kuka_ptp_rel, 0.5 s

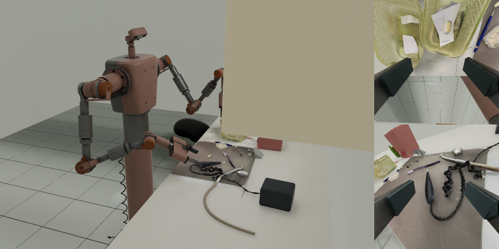R joints 97 -74 -108 -111 30 53 9, 441 -154 87, 72 49 -50, 38 -87 -31, 78. L joints -120 -86 103 -113 -14 140 -20, 451 415 158, 1 2 -100, -1 -100 -2, 78. Camera 941 -1680 859, -32 88 -34, 94 34 0

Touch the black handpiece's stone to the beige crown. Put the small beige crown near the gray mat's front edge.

R: PTP_REL {A1 25.39, A2 -0.03, A3 -19.83, A4 6.69, A5 4.80, A6 19.32, A7 8.59}
